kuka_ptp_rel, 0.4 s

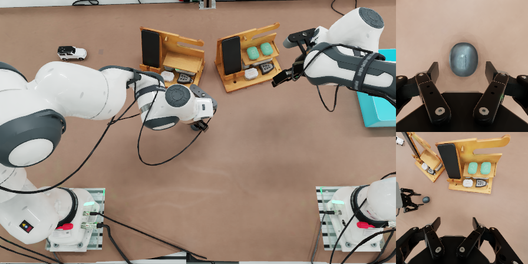R joints 3 -13 25 -145 31 142 -19, 416 -258 217, 8 32 -95, 41 -87 -26, 88. L joints -38 23 -14 -131 25 162 -33, 331 62 47, 14 -11 -98, -67 -75 -1, 72. Camera -48 26 1045, 32 2 -95, -1 -100 -3

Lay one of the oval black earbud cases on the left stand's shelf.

R: GRIP(88.2)
L: PTP_REL {A1 0.00, A2 2.72, A3 0.62, A4 0.92, A5 1.35, A6 1.86, A7 0.50}
L: GRIP(72.6)
